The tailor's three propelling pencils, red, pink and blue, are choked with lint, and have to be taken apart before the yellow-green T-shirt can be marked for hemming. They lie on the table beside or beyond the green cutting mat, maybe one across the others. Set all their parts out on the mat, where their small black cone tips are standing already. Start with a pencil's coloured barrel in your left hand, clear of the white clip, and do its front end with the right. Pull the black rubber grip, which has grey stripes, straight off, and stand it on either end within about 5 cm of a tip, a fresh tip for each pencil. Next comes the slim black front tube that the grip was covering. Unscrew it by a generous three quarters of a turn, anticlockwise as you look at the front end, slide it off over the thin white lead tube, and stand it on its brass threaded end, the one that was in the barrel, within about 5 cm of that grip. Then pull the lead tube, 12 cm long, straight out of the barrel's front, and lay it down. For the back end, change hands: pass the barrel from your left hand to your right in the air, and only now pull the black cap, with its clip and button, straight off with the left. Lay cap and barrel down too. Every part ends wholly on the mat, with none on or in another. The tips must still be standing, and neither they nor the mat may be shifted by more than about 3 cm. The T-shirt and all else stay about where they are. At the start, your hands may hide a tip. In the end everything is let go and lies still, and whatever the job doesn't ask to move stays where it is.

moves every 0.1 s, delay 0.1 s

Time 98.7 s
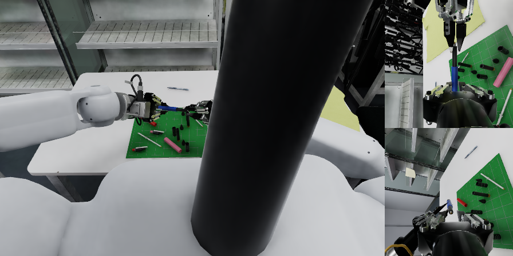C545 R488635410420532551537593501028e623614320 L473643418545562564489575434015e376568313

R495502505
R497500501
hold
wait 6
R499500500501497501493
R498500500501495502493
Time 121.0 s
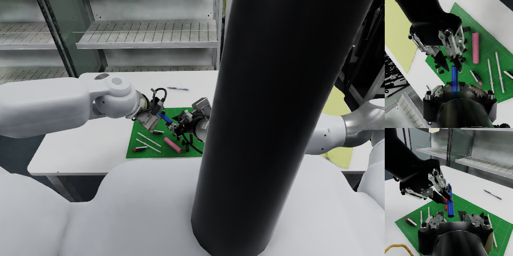C545 R473647410440547565571494570033e607597349 L468648414522578559435557449014e380565321

hold
R499501500501500501491
R499502501502499502491
R499503500501499501469
R501503500500500500474
R500500500500500500485
R500500500500500500485
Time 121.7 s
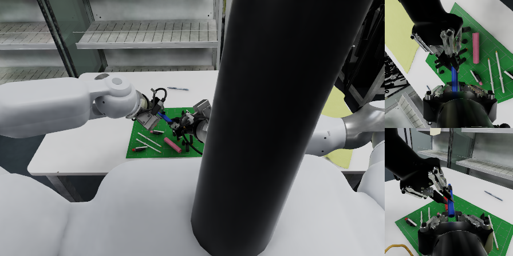C545 R473648410439545565570494571016e608598348 L468648414522578559435557449014e380565321

R500500500500500500485
L500500500500500500518
L500500500500500500518
L500500500500500500515
L500500501500500500505
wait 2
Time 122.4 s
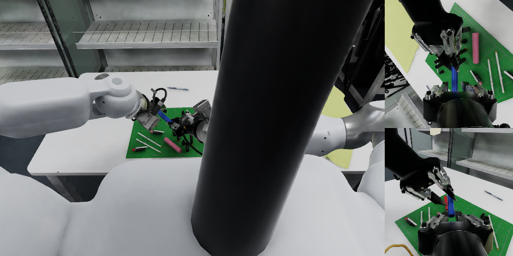C545 R473648410439545565570494571016e608598348 L468648414522578559435557449031e379565320

hold
L497499504503503495500
L493497508505506490500
L483499512505507486500
L483498514506509484500
L479499516507509484500
L479500515507509484500
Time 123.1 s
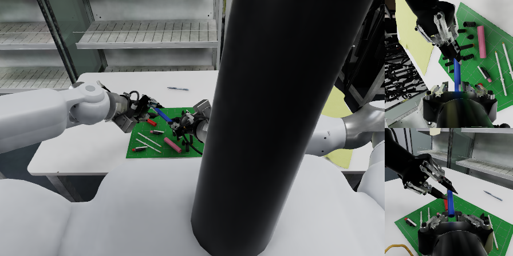C545 R473648410439545565571494571016e608598348 L466645419548563561443575466031e374569309

L480501514506508487500
L481502513505507489500
L488503508503503494469
L492505503500500499469
L500501499500500500479
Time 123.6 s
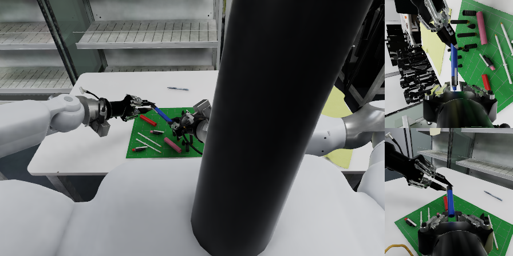C545 R473648410439545565571494571016e608598348 L459645424565546560456588481018e373572306

L501500499500500500486
L501500499500500500486
L501500499500500500486
L499500501
L498499503
L492497509
L486496515
L482495518
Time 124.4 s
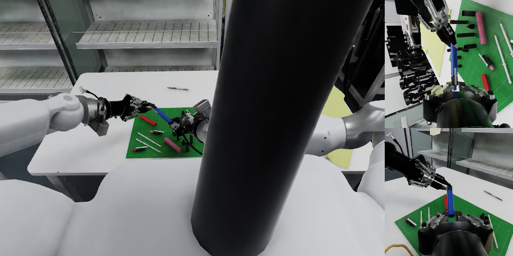C545 R473648410439545565571494571016e608598348 L458645425566547559456587480015e373572307

L484495517
L492495510
L497496505
L499497502
L500497502
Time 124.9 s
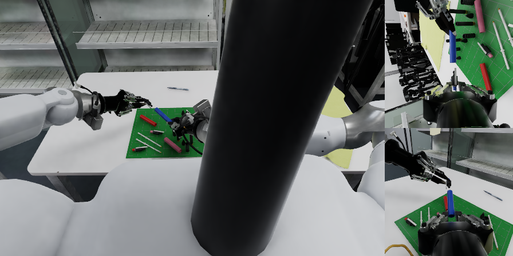C545 R473648410439545565571494571016e608598348 L453644430565547559455587480015e374572308

L499497502
L500498501
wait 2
R504499503501499500490 L498503503494498501490
R508498505501498501490 L497506505489496501490
R521497512501496501490 L501510505479490503490
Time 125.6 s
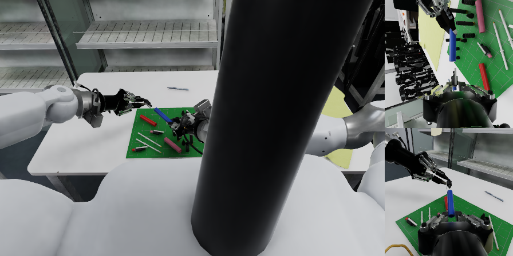C545 R473648410437544564569495572016e609597347 L452645431564551558456586474015e375571310

R530495517501494501490 L503517502469485505490
R539498516500494499490 L515514496466483507490
R539502510498493498490 L519514493466481509490
R536509500496492496490e523488478 L525513487467480511490
R534513494494492494490e518490481 L525513486468479513490e541494551
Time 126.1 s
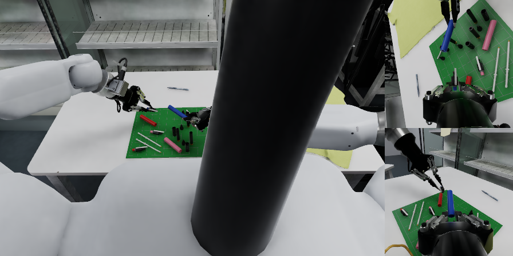C545 R488648414429546554559496581016e621589339 L457654428542584534467549419015e383565326

R526522485492493492490 L525514486471481514490e547498551
R522527483492493491490 L525516487474482513490
R513530484494494494490 L516522490481486510490
R511530492496497495490 L508525495488491508490
R506527495497499497490 L499526496494495505490
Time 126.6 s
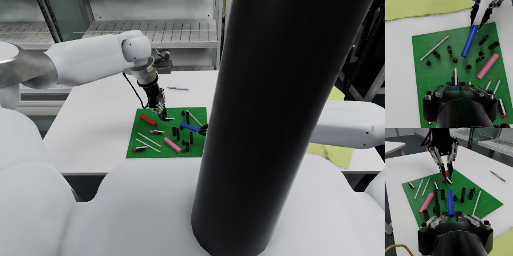C545 R499660407430560539548499588016e626586334 L468660421518598501490503401015e404564348

R502522498e497512500 L500522497498498502490
R500514499e498510499 L497516498
R500509500 L498511498
R499502501500500500514 L499505498499500500514
R500502500500500500512 L499503498499500500513e503494501
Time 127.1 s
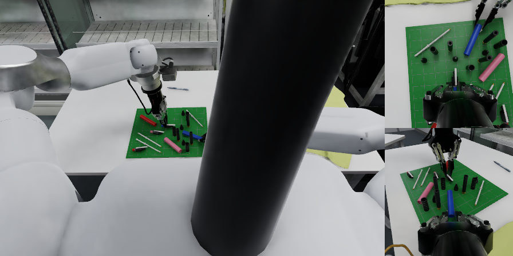C545 R500667406431562537548500588016e625589334 L469667421515599499493500400015e408566351

R500501499500500500510 L499502498499500500511e502494501
L497501500
L498501500
L499502499
hold
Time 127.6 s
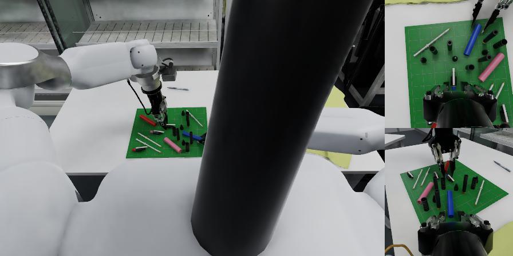C545 R500667406431562537548500588027e625589334 L469668421515599498493499400026e409565352

hold
hold
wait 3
R505491497 L499489500
R510483494 L498479500
R521467490 L493461500
